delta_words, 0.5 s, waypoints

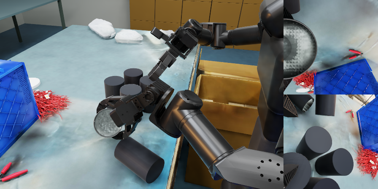R 25 481 879, -65 71 -27, -1 35 94, 94. L -127 514 631, -70 68 22, -54 -71 46, 89. Camera 663, 0 53 85, 100 1 0

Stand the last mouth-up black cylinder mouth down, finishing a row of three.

R left 18 up 24 near 44 tipnear 32 cw 2 tipright 11 L right 38 up 27 away 25 tipaway 20 ccw 2 tipright 2 close 13
